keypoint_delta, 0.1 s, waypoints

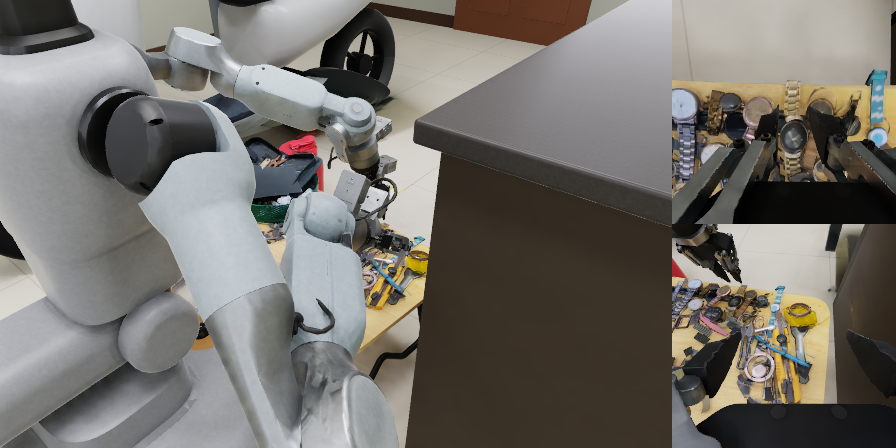R 100 595 829, 43 58 70, 84 2 -54, 92. L 104 705 1079, 23 94 23, 72 0 -70, 27. Camera 752, 0 56 83, 100 0 0

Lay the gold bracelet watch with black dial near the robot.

L502527500496500505501500498
